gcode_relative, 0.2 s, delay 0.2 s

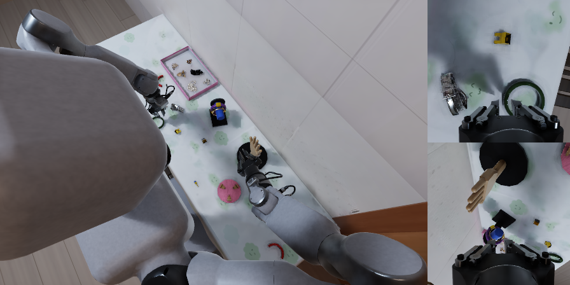R 378 27 229, 30 74 -60, -89 0 -46, 14. L 210 459 28, 1 0 -100, -97 -23 -1, 20. Camera 107 -174 1105, 21 31 -93, 83 -56 0

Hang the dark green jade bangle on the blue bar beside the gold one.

T1 G91 G1 X0.0 Y0.0 Z0.0 A0.0 B0.0 C0.0 S13.8
T2 G91 G1 X-0.1 Y0.0 Z-4.9 A0.0 B0.0 C0.0 S20.6
